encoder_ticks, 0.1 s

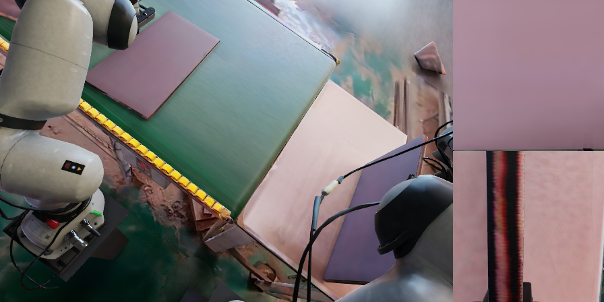R joints 21 25 -48 -98 17 114 -30, 595 -535 235, -3 -5 -100, -3 -100 5, 21. L joints 24 58 12 -69 -11 125 120, 638 703 6, -1 1 -100, -99 -11 1, 89. Camera -4 1 800, 51 5 -86, 53 -80 27
2289,2334,1498,929,2238,3349,1704,21,2319,2702,2185,1259,1918,3474,3415,89

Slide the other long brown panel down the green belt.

2294,2328,1501,898,2246,3386,1701,0,2289,2651,2178,1162,1913,3524,3402,89
